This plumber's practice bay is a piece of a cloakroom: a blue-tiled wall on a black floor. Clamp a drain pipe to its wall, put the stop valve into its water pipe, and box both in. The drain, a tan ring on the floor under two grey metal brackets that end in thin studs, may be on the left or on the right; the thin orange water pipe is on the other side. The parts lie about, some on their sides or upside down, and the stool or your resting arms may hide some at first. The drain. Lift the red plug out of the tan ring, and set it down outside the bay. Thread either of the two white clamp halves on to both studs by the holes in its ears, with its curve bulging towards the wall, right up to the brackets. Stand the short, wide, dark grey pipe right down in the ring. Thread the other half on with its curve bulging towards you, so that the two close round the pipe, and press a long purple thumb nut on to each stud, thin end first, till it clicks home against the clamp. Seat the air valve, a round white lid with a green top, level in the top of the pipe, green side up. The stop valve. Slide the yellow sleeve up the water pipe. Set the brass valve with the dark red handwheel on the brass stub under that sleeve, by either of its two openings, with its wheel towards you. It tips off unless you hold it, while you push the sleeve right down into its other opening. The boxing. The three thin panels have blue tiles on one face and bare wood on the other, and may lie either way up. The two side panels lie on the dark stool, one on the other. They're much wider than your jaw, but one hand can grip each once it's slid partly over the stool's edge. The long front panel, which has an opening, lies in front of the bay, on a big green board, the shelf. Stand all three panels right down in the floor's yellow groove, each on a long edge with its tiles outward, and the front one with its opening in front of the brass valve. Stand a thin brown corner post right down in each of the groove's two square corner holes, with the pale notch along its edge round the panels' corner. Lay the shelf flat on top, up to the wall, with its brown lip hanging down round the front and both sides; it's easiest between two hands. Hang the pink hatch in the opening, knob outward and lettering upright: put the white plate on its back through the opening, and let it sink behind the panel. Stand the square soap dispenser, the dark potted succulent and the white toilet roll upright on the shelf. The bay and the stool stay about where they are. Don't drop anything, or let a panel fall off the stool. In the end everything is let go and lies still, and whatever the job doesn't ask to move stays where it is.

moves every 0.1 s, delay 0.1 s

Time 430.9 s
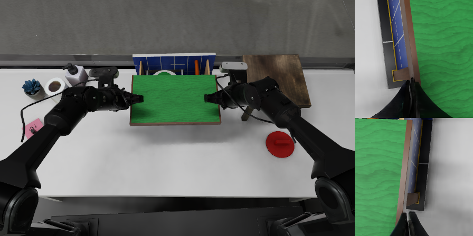C566 R533672343476587544597519514000 L460670340529585544596473490000

R486485523504499505500 L512491520500502495500
R487484518504498505500 L513490515501502495500
R487483515504498505500 L513489512501501495500
R488481513504498505500 L513487509501501495500
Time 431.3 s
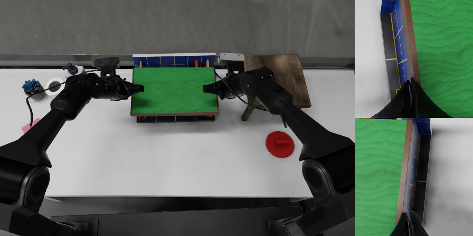C566 R532674352477587543597519514000 L460672350529585544596473490000

R487480509504499505500 L513486505501501495500
R487479507504499505500 L513485503501502495500
R488479506503499505500 L514485503501502495500
R488479507504499505500 L514484503501501495500
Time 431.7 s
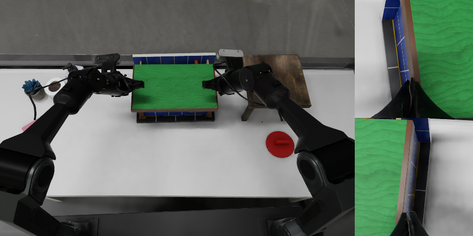C566 R532675357476587543597519514000 L460674354529585543596473490000

R488478507504499505500 L514484503501501495500
R487478506504498505500 L513484502502501495500
R487477503504498505500 L513483499502502495500
R487476500504499505500 L513483497502501495500
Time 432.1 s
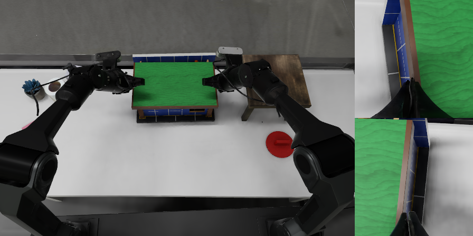C566 R532676359476587543597519514000 L460674356529586543596473490000

R488475499504499505500 L513481496502501495500
R488475498504499505500 L513481496502501495500
R488476498504499505500 L513481496502501495500
R488476499504499505500 L513481496502501495500
R488477498504499505500 L513483496502502496500
R488478498504499505500 L513483496502502496500
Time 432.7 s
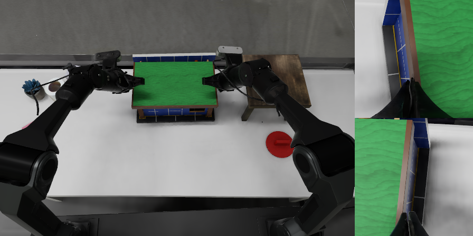C566 R532676360476587543597519514000 L460674357529585543596473490000

R488478498504499505500 L513483495501501496500
R488478498504499505500 L512484495501501496500
R488478498504499504500 L512484495501501496500
R487478498504499504500 L512485495502502496500
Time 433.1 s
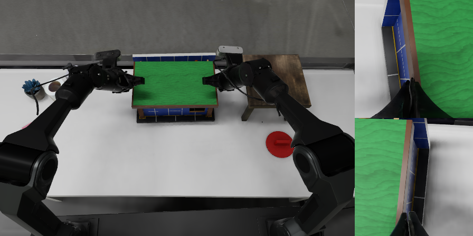C566 R532676360476587543597520514000 L460674357529585543596473490000

R487478498504499505500 L512485495502502496500
R487476500503499504500 L512485497501501495500
R486474502502498502500 L512485500500501494500
R486476503 L512487501499501493500
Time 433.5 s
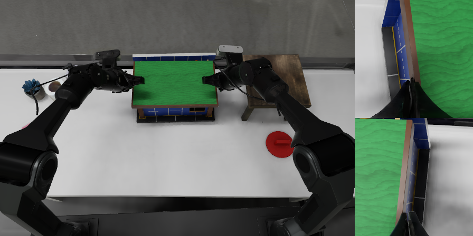C566 R532675360476587543597520514000 L460673357529585544595472490000

R487481503501499501500 L513491501498502493500
R487488500 L513495498498502495500
R487492498 L513496497499502496500
R487491500502499503500 L513494497500502496500
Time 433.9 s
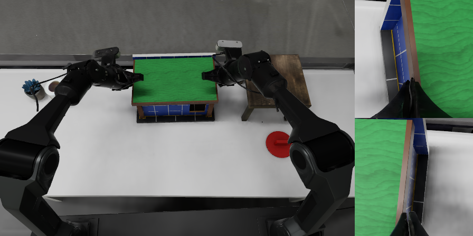C566 R532673362478588542597518514000 L460674359532585542595469491000

R488489502502499504500 L513491499501502496500
R488487504503499504500 L513489501501501496500
R488485504503499504500 L513487502502501496500
R488485503503499504500 L513488501502501496500
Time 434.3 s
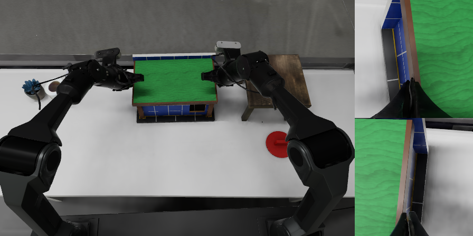C566 R532675363478589541597517514000 L460676360532585541595469491000

R488486502503499504500 L512489500501502496500
R488487500503499504500 L513490499501502496500
R488488500503499504500 L513491497502502496500
R488486500504499504500 L513491496501501496500
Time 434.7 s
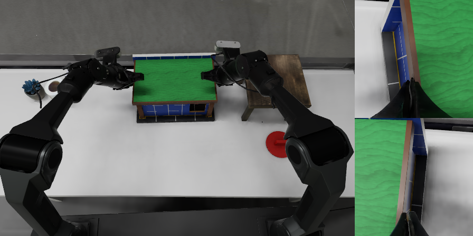C566 R532676364479589541598517514000 L460677361532585541595469490000

R488485500504499504500 L513490497501501496500
R488485499504499504500 L513490496501501496500
R488485500504499504500 L513490496501501496500
R488485500504499504500 L513490496501501496500
R488485500504499504500 L512490496501501496500
R488485500504499504500 L512490496501501496500
R488485500504499504500 L513490496501501496500
R491488499504499504500 L509492496502501496500
R493491498504499505500 L506494496502501497500
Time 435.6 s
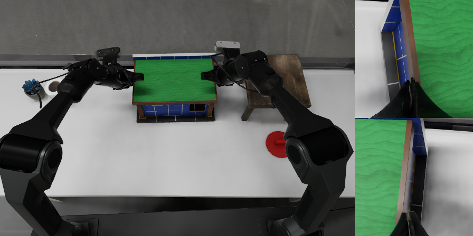C566 R532677364478589541598517514000 L460677361532585541595469490000

R496493498505499505500 L503496495502500497500
R499495497504499505500 L501496494502500498500
R501497497503499504500 L500497494
R503498497502499503500 L499496494
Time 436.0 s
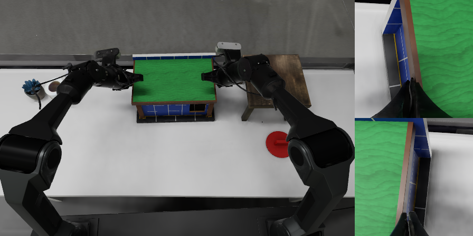C566 R532677364475587543597520515000 L459678362532584543595469489000

R505500496502500502500 L497496494501500499500
R507500495 L495497494
R509500495501500502500 L493496495
R509497497 L494493497
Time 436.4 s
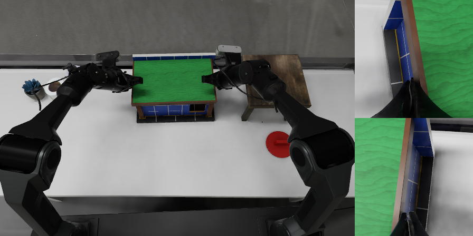C566 R531679363472585544596523516000 L459680360533585542595469488000

R508495498 L495491498
R508493499 L495490498
R508493499 L495489498
R508493499 L495489498
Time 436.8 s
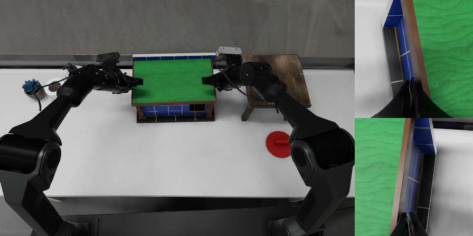C566 R531680363470585544595524517000 L459680360533585542594469487000

R508493499 L495489499
R507494499 L496491499
R505496499 L498496499
R503499499
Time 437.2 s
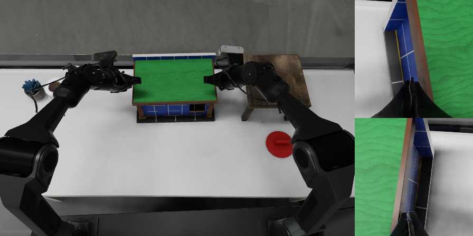C566 R532678363470584545595524517000 L458678360533583544594469488000

R502501499
R501501499
hold
hold
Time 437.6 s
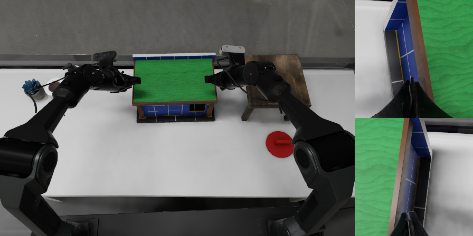C566 R533678363471584545596524517000 L458678360533583544594468488000

hold
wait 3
R506488496 L494487495
R513477492501501499500 L487475490500500501500
R520470486 L474479490502495502500
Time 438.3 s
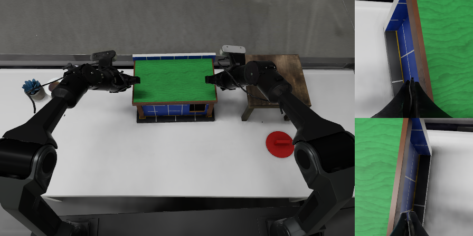C566 R534676362471585545596524516000 L457676359534583544594468488000

R523470482 L463490493504491503500
R524473478500501498500 L456501496505487504500
R516485485 L468504500504490503500
R515488483500501498500 L468504501505490503500
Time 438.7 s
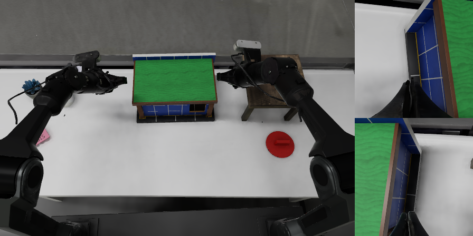C566 R541665357472584547596524516000 L446671356528582550596471495000

R518488480 L464505499506489504500
R522484475500502498500 L456506498508487505500
R516489483 L467504500506490504500
R516491482499501499540 L467504498506490504538
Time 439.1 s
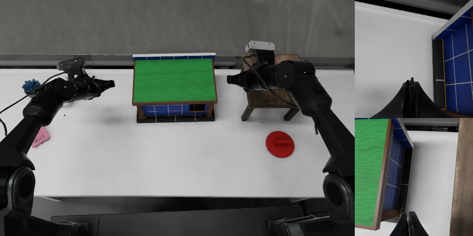C566 R546659351473583548596523514000 L437672354520580557596473505000

R518492478499502498540 L464504495507489505538
R521490473499502498533 L457506493508488506526
R514494481499501499514 L468504497506491505506
R514498484499501498500 L470504496505491505500
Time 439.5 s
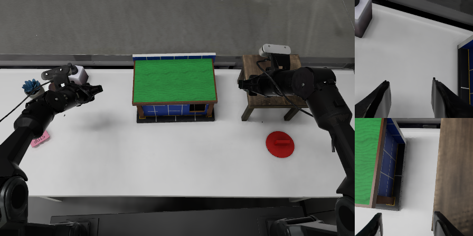C566 R553652343475582551597521513042 L424674350508576564596477516037

R516500484498502498500 L469505493505491506500
R519500481498503498500 L463508489505489507500
R521499481498503498500 L460508489505489507500
R525500480499503497500 L460511488504488508500
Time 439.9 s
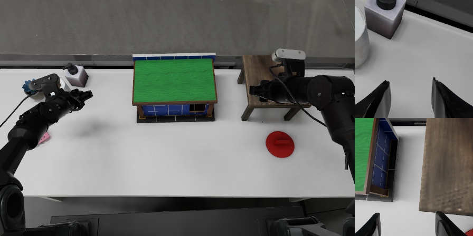C566 R558648337477582553597520511044 L416675347499574567595480524037

R528501479499504496500 L459515487504489508500
R530502479499505496500 L460517487503488508500
R521505486498504497500 L470513492503492507500
R522506485498504497500 L472514492503493507500
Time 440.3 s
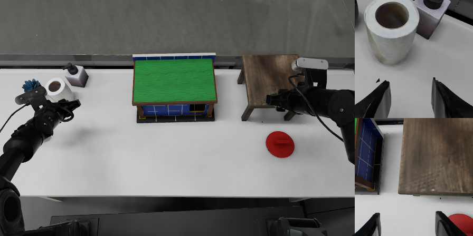C566 R568643328484581557599516506044 L403679340484572568591485538037

R525506481498505496500 L471517490503493506500
R530506477498506495500 L469520487502492506500
R528507474498506495500 L469522484501492507500
R527508473497507495500 L469524481501492507500
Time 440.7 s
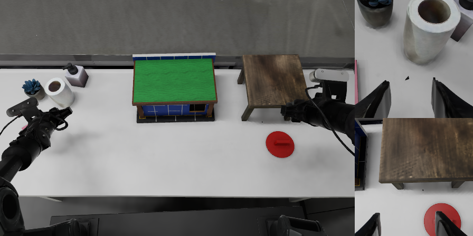C566 R575641321490580560599511501044 L395683335475569568588488546037

R524509474497506496500 L470523480500492508500
R518510483496505497500 L478518487500495506500
R514512487496504498500 L483514489500497506500
R512513489496504499500 L484512489500497506500
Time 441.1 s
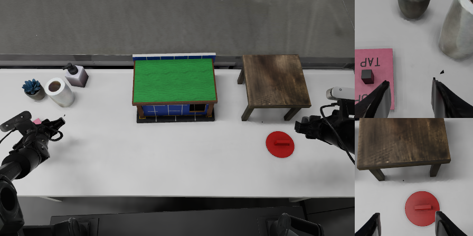C566 R583640310500578562600504494044 L386689327464568564583492555037

R512514490496504499500 L486512489499498506500
R511513493495503500500 L488512491499499505500
R509513496495503500500 L490511493499499505500
R508513498495502501500 L492510495499499504500
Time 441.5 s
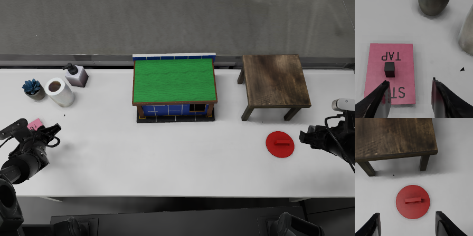C566 R586640304506578563599501490044 L382691322459567562580495559037

R507513499496502501500 L493509497500500504500
R508512500495502501500 L493508497500500504500
R507512501495502502500 L493508497499500504500
R507512501495502502500 L494508497499500503500
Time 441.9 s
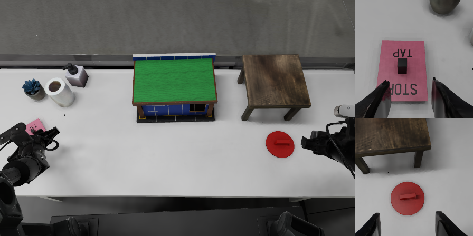C566 R588640300510577563599498488044 L380693319455566561578497562037

R507512503495501503500 L496508499499501503500
R505512506495501503500 L497507501499502503500
R504512508496500504500 L498506503499502502500
R503512509496500504500 L499506504499502502500
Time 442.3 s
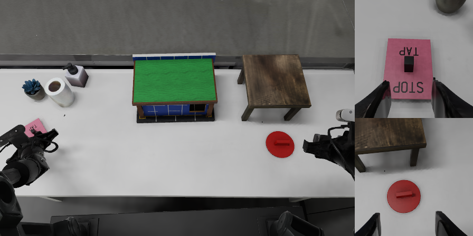C566 R589639298512577563599496486044 L379693318454565560577497563037

R504512509496500504500 L499506504499503502500
R504511509496501504500 L499506504499503502500
R504510509496501504500 L500503504
R504508508497501503500 L500501503
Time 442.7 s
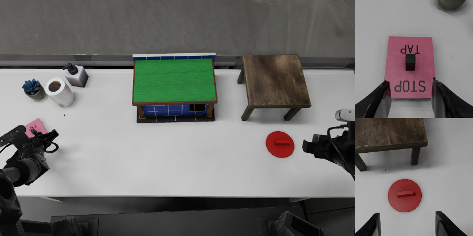C566 R589640299511577563599497487044 L379694317454566559578498563037

R502505505 L500500502
R501501503
hold
hold
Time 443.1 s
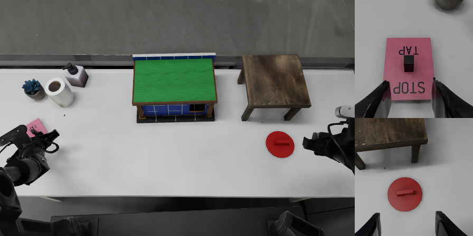C566 R590642300510579560599498486044 L378695318454565560579500561037

hold
hold
L494507509
L489514515
L489513516
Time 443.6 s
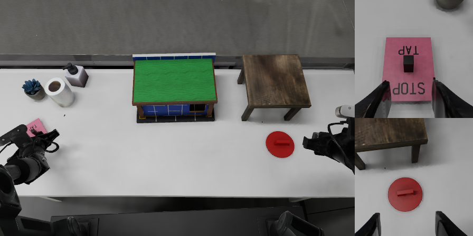C566 R590642300510579560599499486044 L378696319454566560579500561037

L489510515502499500500
L490508513
L491507512
L494503508
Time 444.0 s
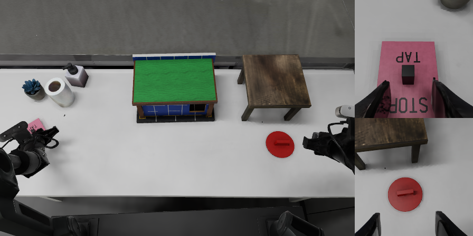C566 R590642300510579560599499486044 L374701324454566560579499562037

L494502507
L494501507
L494501507
L495500506
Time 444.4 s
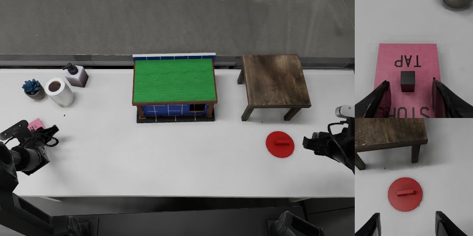C566 R590642300510579560599499486044 L373704326454566560579499562037

L495500506
L494500507
L495499506
L496497504
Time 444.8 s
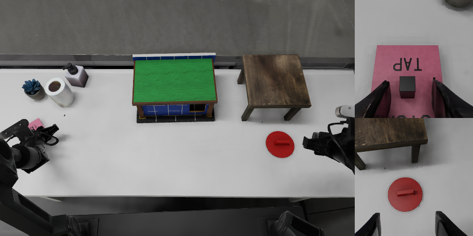C566 R590642300510579560599499486044 L372706327454566559579499562037

L497495502
L497494502502500501463
L498494502502500501463
L498494502502499501478
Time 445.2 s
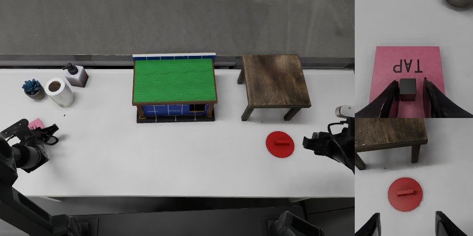C566 R590642300510579560599499486044 L371706328454566560579499562022

L498495501501499501489
L499495502501500501489
L499495501501500501489
L499495501
L499497501
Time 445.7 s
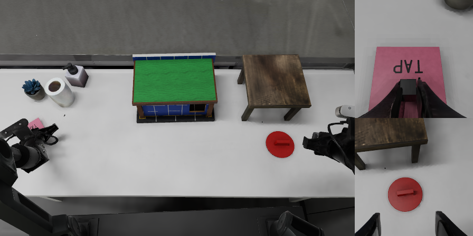C566 R590642300510579560599499486044 L371706328454565560579499562012

hold
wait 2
L500489500
L499478500
L513474503498506501490
